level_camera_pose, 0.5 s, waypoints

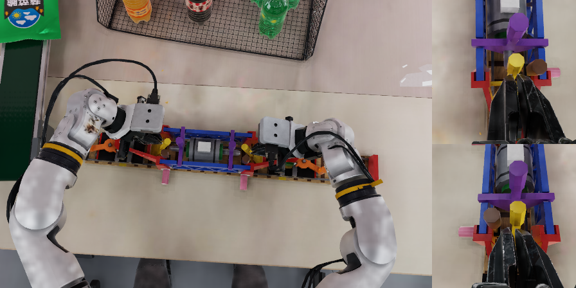R 81 758 191, -70 71 0, 7 6 100, 2. L -118 748 211, 57 81 -11, -10 -7 -99, 2. Camera 850, 0 97 26, 100 0 0
R520690298430571500507506600002 L470687303557581489490493401002

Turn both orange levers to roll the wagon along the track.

R530684298430571502509507599002 L462681304557581489491493401001
